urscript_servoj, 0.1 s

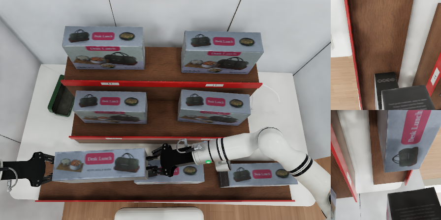R joints 33 85 -117 -98 -68 -59 -58, 250 34 277, -10 88 -47, -99 -5 12, 23. L joints 3 -44 104 81 40 81 111, 236 297 276, 12 -72 -68, 99 4 14, 24. Camera 161 13 955, 35 -3 -94, 0 -100 3
servoj([0.5708, 1.4760, -2.0494, -1.7058, -1.1796, -1.0263, -1.0111]) # right
rq_move(157) # right
servoj([0.0454, -0.7763, 1.8083, 1.4136, 0.6933, 1.4129, 1.9447]) # left
rq_move(154) # left

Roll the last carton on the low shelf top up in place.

servoj([0.4248, 1.4687, -1.9617, -1.6745, -1.0439, -1.1154, -1.1792]) # right
rq_move(154) # right
servoj([-0.0168, -0.9100, 1.7831, 1.3661, 0.6588, 1.5066, 1.9335]) # left
